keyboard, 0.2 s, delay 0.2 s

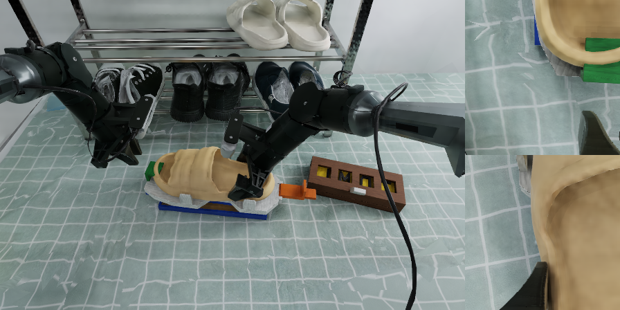R 9 449 367, -51 86 9, 18 0 98, 83. L -204 424 405, 24 96 11, -14 14 -98, 19. Camera 527, 0 72 69, 100 0 0

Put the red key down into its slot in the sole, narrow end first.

R> x23
